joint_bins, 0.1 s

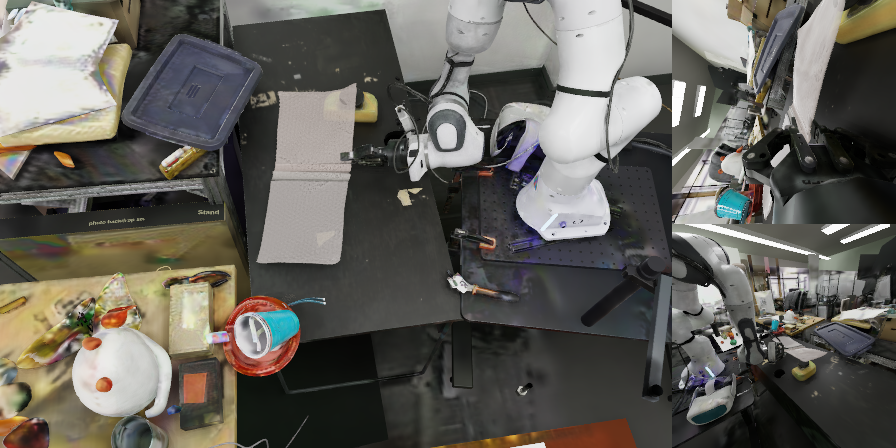R joints -55 38 26 -151 152 108 50, 499 -93 64, 96 -1 -28, -26 -35 -90, 27. Camera 443 720 1252, 5 -46 -89, -100 -10 0

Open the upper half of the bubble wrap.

128 128 128 128 129 128 128 192
